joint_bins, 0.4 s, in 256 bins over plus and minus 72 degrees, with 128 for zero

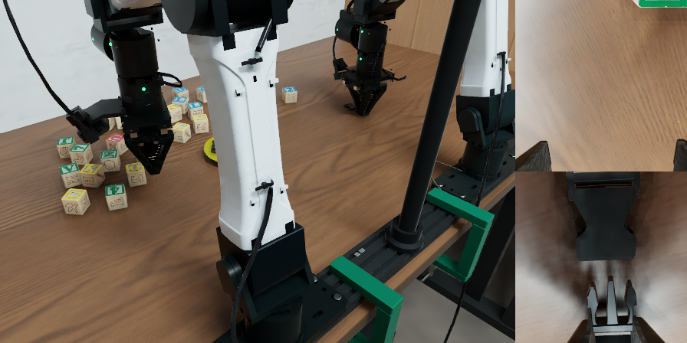R joints -13 109 65 -48 -1 0, 305 -323 17, -4 0 -100, -25 -97 1, 18. L joints -7 101 76 -65 0 -73, 316 217 100, -1 0 -100, 92 -39 -1, 54. Camera -212 458 456, 62 -54 -56, -65 -76 0

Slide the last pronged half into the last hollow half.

128 128 127 129 128 128 0 128 128 128 128 128 128 148
